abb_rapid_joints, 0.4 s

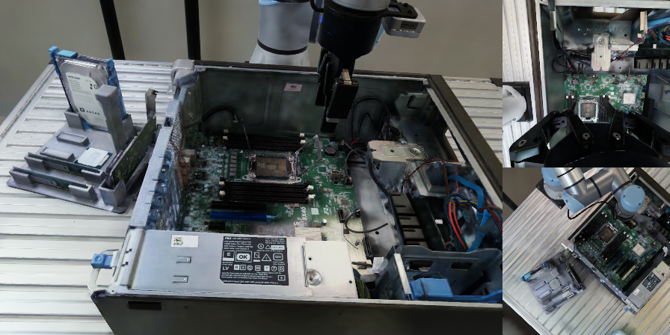R joints 74 -113 138 -116 -92 76, 317 38 146, 0 0 -100, 100 -4 0, 67. Camera 762 -104 473, -70 5 -71, 2 100 6
MoveAbsJ [73.6,-113.2,137.7,-115.8,-91.5,75.9], vmax, fine, tool0;
g_MoveTo 66.7;

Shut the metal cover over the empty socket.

MoveAbsJ [74.6,-109.2,141.9,-123.9,-91.5,76.9], vmax, fine, tool0;
g_MoveTo 66.1;
